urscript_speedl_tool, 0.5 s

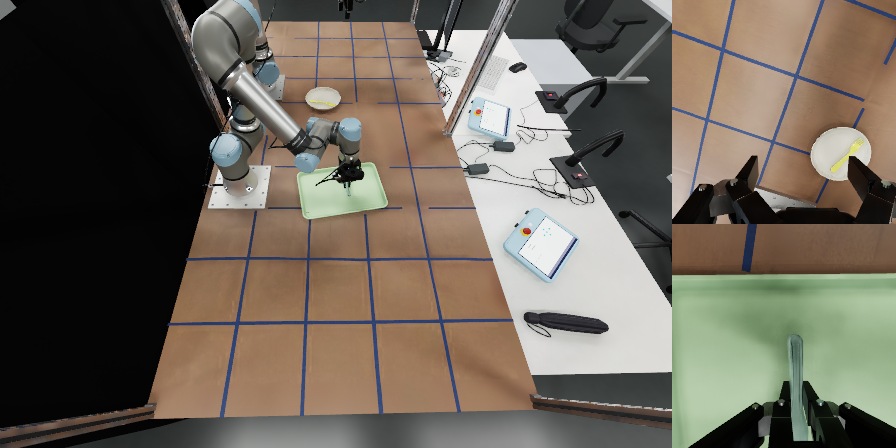R 58 933 739, 0 100 0, -98 0 -18, 15. L 47 646 1599, -4 100 -1, 35 0 -94, 88. Camera 988, 1 87 50, 100 -1 0

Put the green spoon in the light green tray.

speedl(in_tool([0.001, 0.000, 0.042, 0.00, 0.00, 0.00]), a=5) # right
rq_move(255) # right
speedl(in_tool([0.000, 0.000, 0.000, 0.00, 0.00, 0.00]), a=5) # left
rq_move(0) # left
